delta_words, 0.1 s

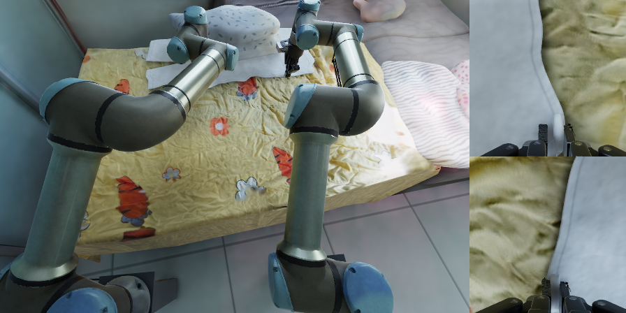R 287 730 837, 0 100 0, -22 0 97, 10. L -116 730 741, 0 100 0, 22 0 -97, 16. Camera 751, 3 89 46, 100 -4 0

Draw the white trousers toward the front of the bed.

R up 5 close 9 L left 1 up 4 tipaway 0 close 16
